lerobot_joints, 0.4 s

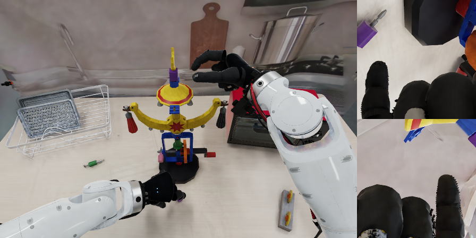R joints -71 -67 78 -113 -14 17 24, 505 -46 429, -2 100 3, -100 -2 8, 31, tips -9 -134 194, -1 -177 190, -4 -127 90, 6 -125 86, 10 -127 69. L joints 64 -42 -22 -102 93 -12 9, 353 37 58, 13 -5 -99, 50 -86 11, 38, tips -32 135 191, -26 178 185, -11 134 94, -1 132 80, 10 126 67. Camera 95 -10 697, 69 2 -72, 0 -100 -3
{"right_j1.pos": -70.9, "right_j2.pos": -66.5, "right_j3.pos": 77.8, "right_j4.pos": -113.5, "right_j5.pos": -14.0, "right_j6.pos": 17.0, "right_j7.pos": 23.7, "right_grip.pos": 35, "right_thumb_x.pos": -9.4, "right_thumb_y.pos": -133.7, "right_thumb_z.pos": 193.9, "right_index_x.pos": -1.3, "right_index_y.pos": -177.1, "right_index_z.pos": 189.7, "right_middle_x.pos": -3.7, "right_middle_y.pos": -127.0, "right_middle_z.pos": 90.3, "right_ring_x.pos": 6.4, "right_ring_y.pos": -125.3, "right_ring_z.pos": 85.9, "right_little_x.pos": 10.3, "right_little_y.pos": -126.6, "right_little_z.pos": 69.4, "left_j1.pos": 63.7, "left_j2.pos": -42.3, "left_j3.pos": -21.9, "left_j4.pos": -101.6, "left_j5.pos": 93.1, "left_j6.pos": -11.5, "left_j7.pos": 9.5, "left_grip.pos": 42, "left_thumb_x.pos": -32.3, "left_thumb_y.pos": 134.6, "left_thumb_z.pos": 190.8, "left_index_x.pos": -25.6, "left_index_y.pos": 177.8, "left_index_z.pos": 184.9, "left_middle_x.pos": -11.0, "left_middle_y.pos": 134.0, "left_middle_z.pos": 94.4, "left_ring_x.pos": -1.3, "left_ring_y.pos": 131.7, "left_ring_z.pos": 79.6, "left_little_x.pos": 9.9, "left_little_y.pos": 125.5, "left_little_z.pos": 67.0}

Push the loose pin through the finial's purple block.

{"right_j1.pos": -70.9, "right_j2.pos": -66.5, "right_j3.pos": 77.8, "right_j4.pos": -113.5, "right_j5.pos": -14.0, "right_j6.pos": 17.1, "right_j7.pos": 23.7, "right_grip.pos": 37, "right_thumb_x.pos": -9.1, "right_thumb_y.pos": -133.8, "right_thumb_z.pos": 193.9, "right_index_x.pos": -1.0, "right_index_y.pos": -176.7, "right_index_z.pos": 189.6, "right_middle_x.pos": -3.8, "right_middle_y.pos": -127.0, "right_middle_z.pos": 90.2, "right_ring_x.pos": 6.3, "right_ring_y.pos": -125.3, "right_ring_z.pos": 85.8, "right_little_x.pos": 10.3, "right_little_y.pos": -126.6, "right_little_z.pos": 69.4, "left_j1.pos": 63.9, "left_j2.pos": -43.2, "left_j3.pos": -21.7, "left_j4.pos": -100.9, "left_j5.pos": 93.1, "left_j6.pos": -11.3, "left_j7.pos": 9.1, "left_grip.pos": 40, "left_thumb_x.pos": -32.3, "left_thumb_y.pos": 134.5, "left_thumb_z.pos": 190.9, "left_index_x.pos": -25.6, "left_index_y.pos": 177.9, "left_index_z.pos": 184.9, "left_middle_x.pos": -11.0, "left_middle_y.pos": 134.0, "left_middle_z.pos": 94.4, "left_ring_x.pos": -1.4, "left_ring_y.pos": 131.8, "left_ring_z.pos": 79.4, "left_little_x.pos": 9.9, "left_little_y.pos": 125.6, "left_little_z.pos": 67.0}
